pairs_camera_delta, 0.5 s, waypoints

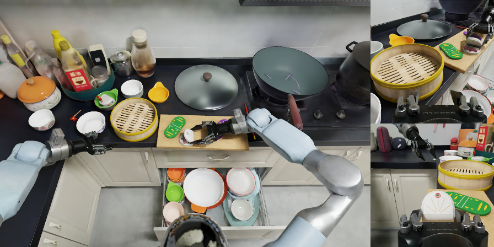R 27 57 990, -93 24 27, -4 -81 58, 66. L -307 68 943, 67 -12 73, 61 65 -45, 62. Camera 891, 0 -58 -82

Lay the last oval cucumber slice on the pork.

R: position x=+0 y=+0 z=+0 rotation rx=+0.0 ry=+0.0 rz=+0.1 grip=-41 | L: position x=-69 y=+8 z=-5 rotation rx=+0.3 ry=-5.7 rz=-8.9 grip=+1
